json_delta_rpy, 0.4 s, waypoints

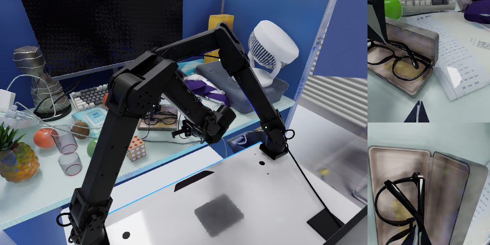R 356 -20 65, 32 -19 -93, 82 -44 37, 5. L 239 -88 62, 92 -2 -38, -3 -100 0, 0. Camera -308 239 535, 69 -41 -59, -51 -86 0

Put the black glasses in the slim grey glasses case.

{"right": {"position": {"x": 9.6, "y": 7.5, "z": -1.1}, "rotation": {"roll": -0.1, "pitch": -0.3, "yaw": -4.2}, "grip": 0.00}, "left": {"position": {"x": 7.0, "y": -2.2, "z": -1.9}, "rotation": {"roll": 0.6, "pitch": -0.5, "yaw": 3.7}}}
